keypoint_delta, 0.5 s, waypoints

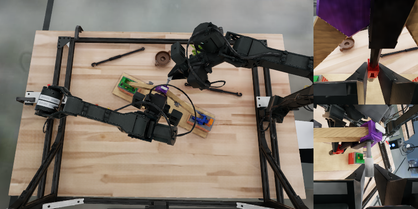R 53 663 256, -77 62 -17, -64 -71 31, 13. L 26 763 207, 38 50 78, 90 0 -44, 14. Camera 913, 0 97 23, 100 0 0

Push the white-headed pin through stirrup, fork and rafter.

R494499485492493506508511498 L500500500487500506513500493
